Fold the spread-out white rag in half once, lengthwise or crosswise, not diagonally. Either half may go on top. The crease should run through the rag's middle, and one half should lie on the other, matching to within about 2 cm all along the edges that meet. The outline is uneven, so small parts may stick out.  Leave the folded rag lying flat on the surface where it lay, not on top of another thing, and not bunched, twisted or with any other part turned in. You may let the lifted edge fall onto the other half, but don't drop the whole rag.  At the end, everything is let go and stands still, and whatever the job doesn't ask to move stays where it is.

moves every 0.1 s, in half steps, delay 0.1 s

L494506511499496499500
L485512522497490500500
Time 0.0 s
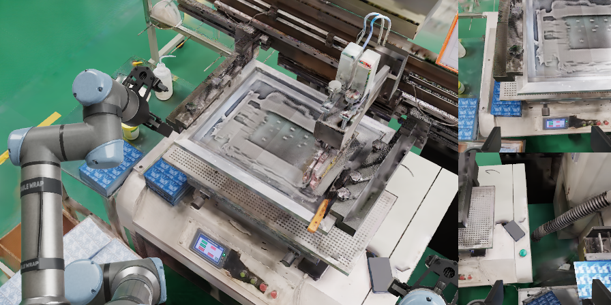C554 R598779357533586539577499437088 L454782474531587539579499439087

L465528554494476497495
L447544584490462495495
L424564618486448494489
L407578644482436492489
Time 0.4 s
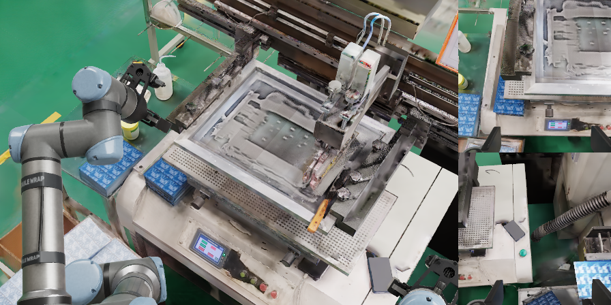C554 R598779357533586539577499437088 L451785479528588539584497446086

L395590661479428492486
L390596671479424492489
L387602673478422491486
L389602675479420492489
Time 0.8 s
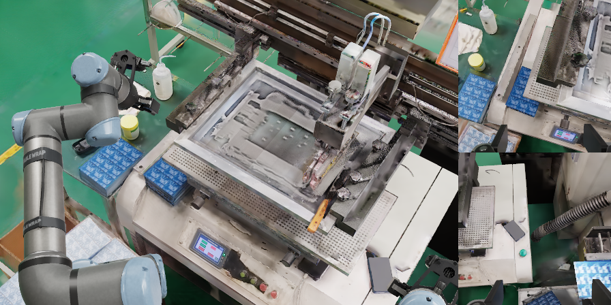C554 R598779357533586539577499437088 L439795497520590539595491472075

L392606675479422492486
L393610674479422492489
L399614671481422491487
L402618668481424491489
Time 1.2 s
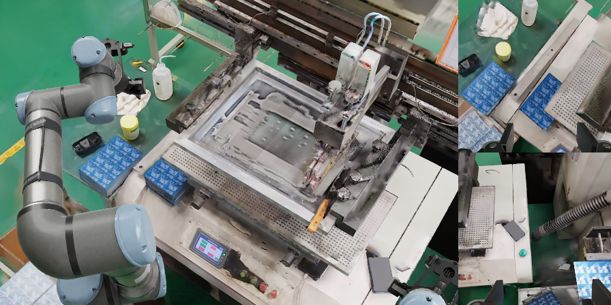C554 R598779357533586539577499437088 L426808518511593535599486505064

L408624666481424491487
L411628663481426491489
L416636660482428492486
L422642658482430492489
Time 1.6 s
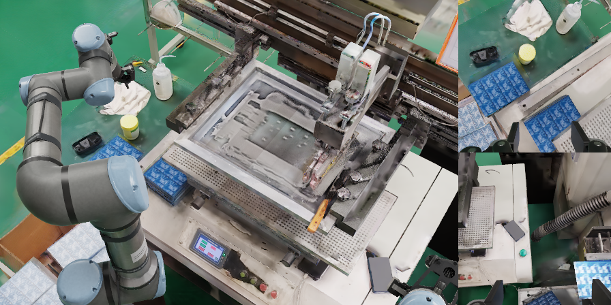C554 R598779357533586539577499437088 L415822538505595530592484537053

L429648654482432492487
L434654650482432492489
L441662646482434492489
L445668645482434492491
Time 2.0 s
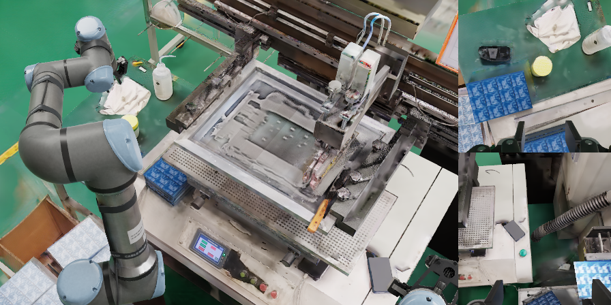C554 R598779357533586539577499437088 L406840557500597523577485563042

L451674639483436494493
L457678637483438494500
L461684633483440494500
L467688630483440494500
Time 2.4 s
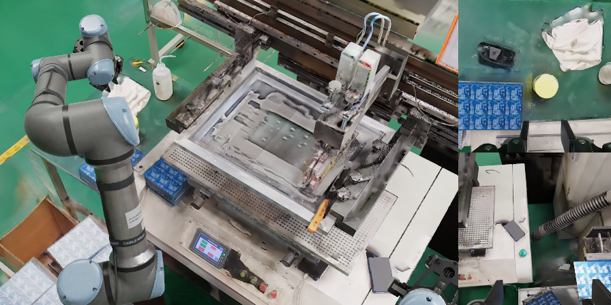C554 R598779357533586539577499437088 L400860574498599515556488582035

L472692629483442494500
L474696626483442494500
L478690621483446494500
L481684612485448495500
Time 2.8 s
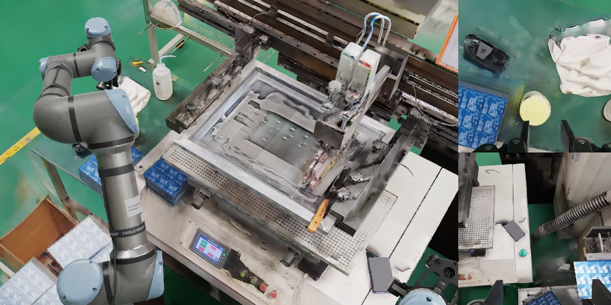C554 R598779357533586539577499437088 L396882590498600508534493594035

L484662598487456495500
L488642584489460497500
L492610562492470497500
L494582546493478498500
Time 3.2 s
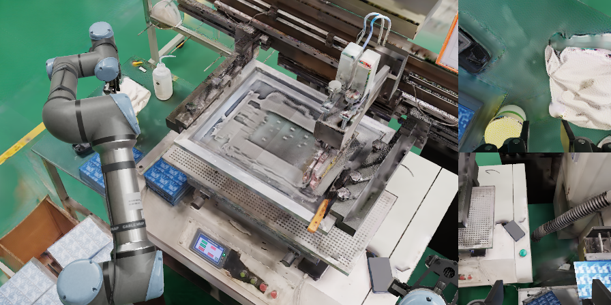C554 R598779357533586539577499437088 L394902602499600502515498599035

L496554528496486498500
L499532517499492499500
L501518507
L501510504
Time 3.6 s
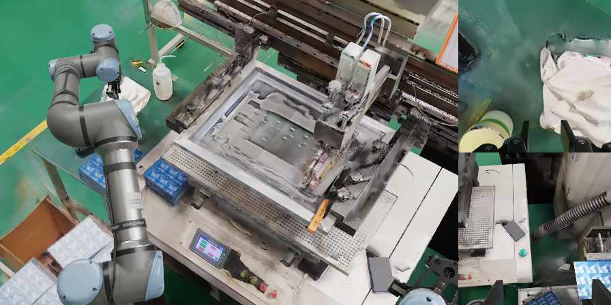C554 R598779357533586539577499437088 L393909607500600500508500600035

L501506501
L501504501
hold
hold
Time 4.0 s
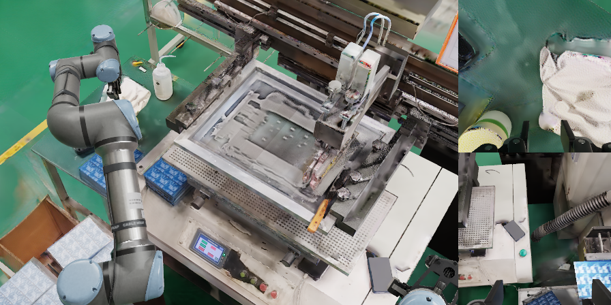C554 R598779357533586539577499437088 L393910607500600500507500600035

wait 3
L493510501499498501500
L487518504497496500500
L471544507497492500500
L456568508497488500500
L451588509500486500500
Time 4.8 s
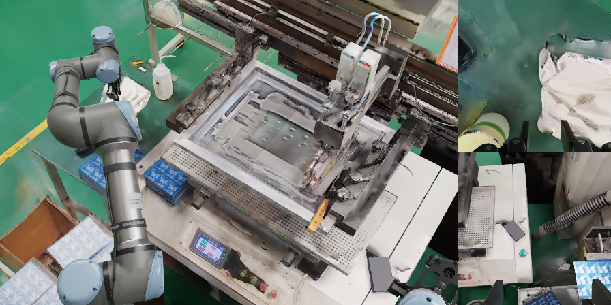C554 R598779357533586539577499437088 L392913607500600500506500600035

L451600509500486500500
L461600508500488500500
L473596506500492500500
L483584502
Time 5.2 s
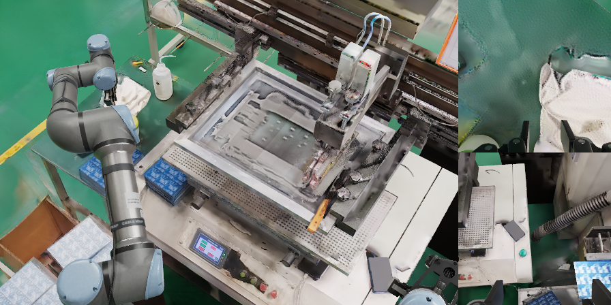C554 R598779357533586539577499437088 L387924608500600499500501600035

L490574501
L496556501
L497542500
L500526500
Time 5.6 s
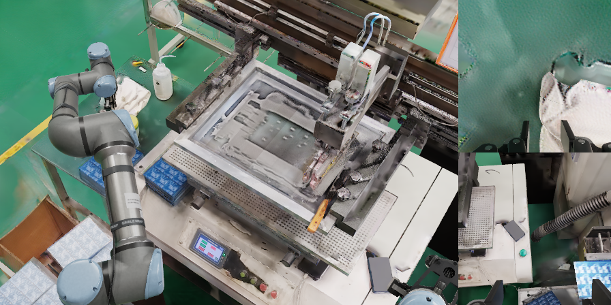C554 R598779357533586539577499437088 L386933609500600499499501600035

L500514500
L499508499
L499504499
hold
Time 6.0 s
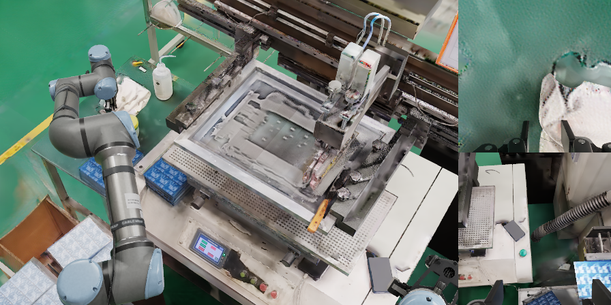C554 R598779357533586539577499437088 L386935609500600500499500600035

L499502499500500500465
L499504499500500500465
L499502499500500500465
hold
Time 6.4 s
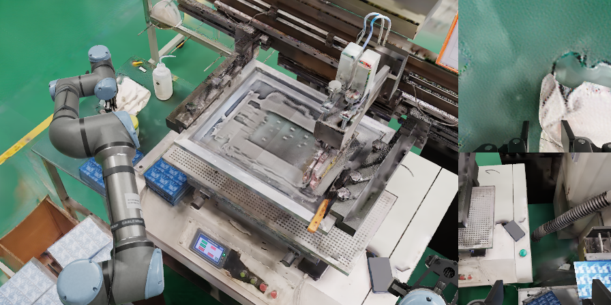C554 R598779357533586539577499437088 L386936609500600500499500600030

L500502497499500501473
L501502499497500500487
L502498496497500500491
L502498496497500500491
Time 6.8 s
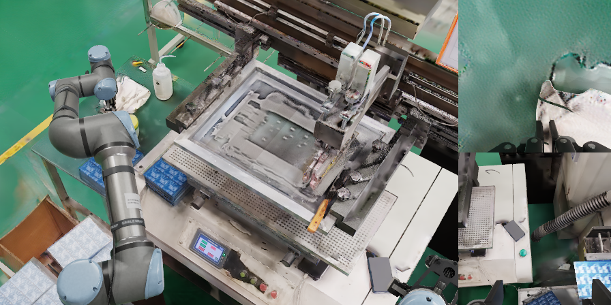C554 R598779357533586539577499437088 L385936609500600500499500600009

L502498496500500500491
hold
hold
hold
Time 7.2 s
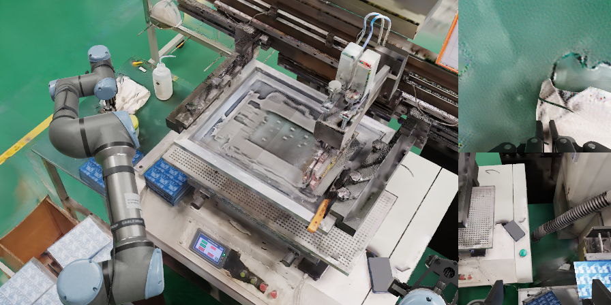C554 R598779357533586539577499437088 L385936609500600500499500600009

hold
hold
L501490499498502504491
L500480500498502507491
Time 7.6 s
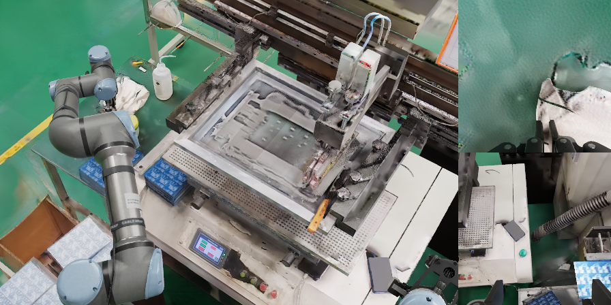C554 R598779357533586539577499437088 L385936608500600500499500600009

L500454500499506520491
L501430501500508530491
L501398504501514537491
L501372507502516544491
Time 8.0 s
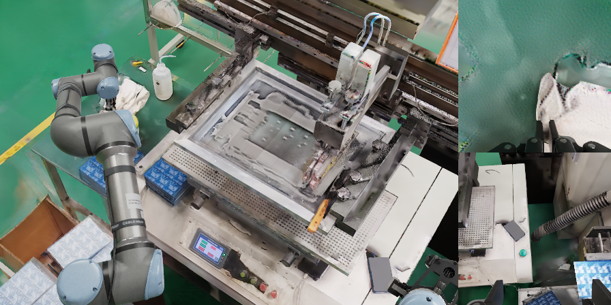C554 R598779357533586539577499437088 L385933608494600499501501600009

L501358504502520541491
L501348501504522540491
L500346500504520531491
L500348497505518526491
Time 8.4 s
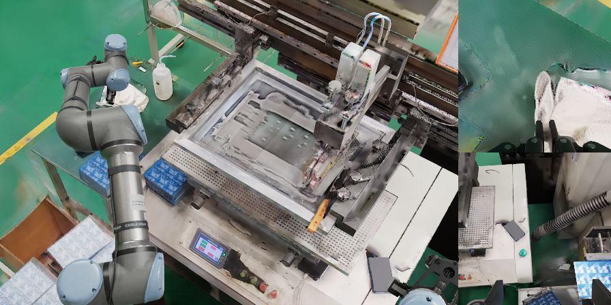C554 R598779357533586539577499437088 L385918608477597501508501600009

L499346496503514519491
L499344496504512516491
L501340504502508511491
L505340512502508509491
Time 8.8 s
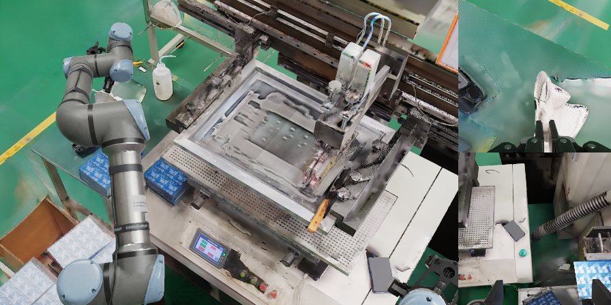C554 R598779357533586539577499437088 L385900608468595504514501599009

L515394540501506507491
L524446570501506504491
L529502588504506502491
L534548596506508500491
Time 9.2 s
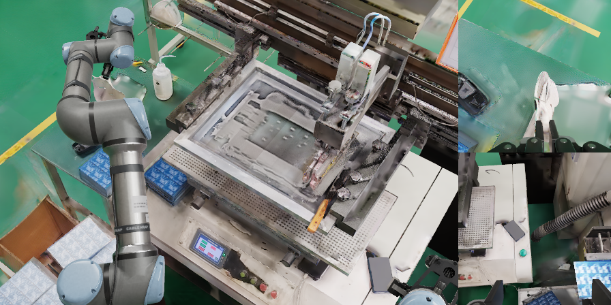C554 R598779357533586539577499437088 L386887612466594505517501599009

L537572599516506496491
L538582601527504494491
L538586604537504490491
L539586608546502485491
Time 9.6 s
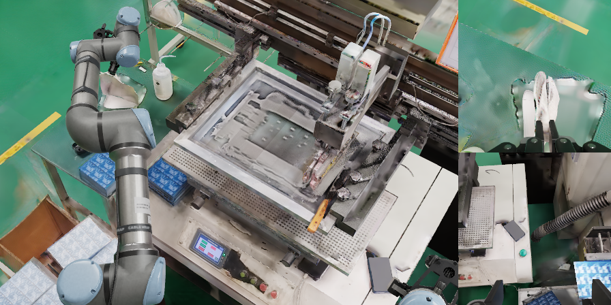C554 R598779357533586539577499437088 L390895624467594511519495598009

L535594598547500484491
L531602588546498482491
L514608542525492477491
L499614499503486473491
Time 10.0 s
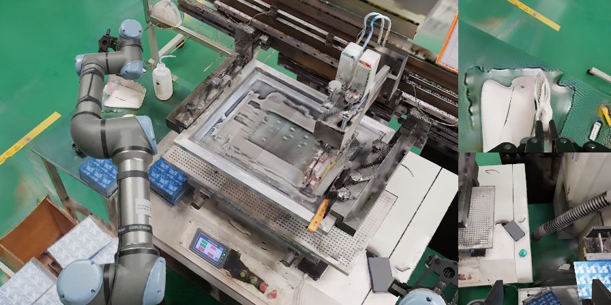C554 R598779357533586539577499437088 L394906636473592529518476595009

L488608463487482465491
L481600444476482459491
L481586441476482459491
L484576447479486459491
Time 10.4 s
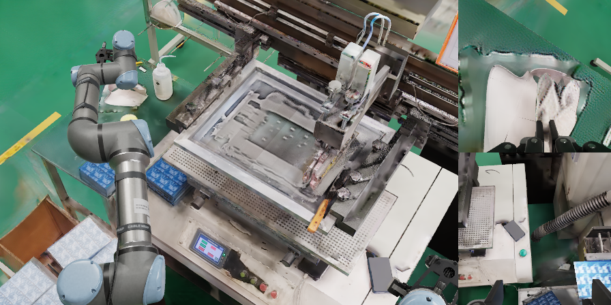C554 R598779357533586539577499437088 L394920633483595525509476597009

L488556460483488467491
L491542473490492474491
L495526483492494483491
L498512491496496490491
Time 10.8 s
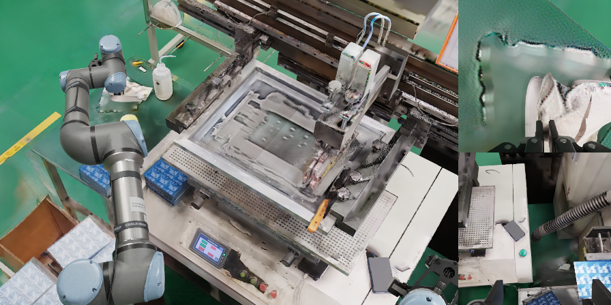C554 R598779357533586539577499437088 L392928628497598517501483598009

L499504496497498494492
hold
hold
hold
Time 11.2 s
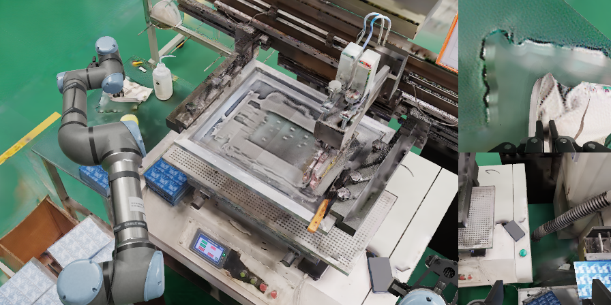C554 R598779357533586539577499437088 L392930627500599516499484599009

hold
hold
hold
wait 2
L500498500501500501526
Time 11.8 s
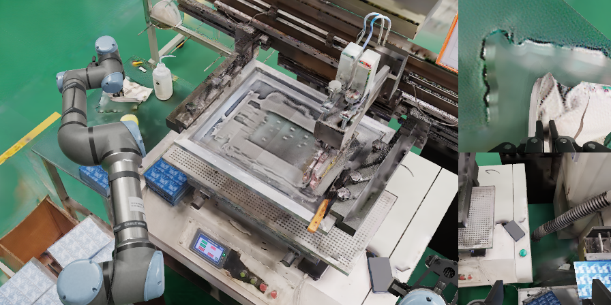C554 R598779357533586539577499437088 L392929627500599516499484599009

L500496500501500501526
L500490500501502501526
L499478501500502500526
L499456501500504500522
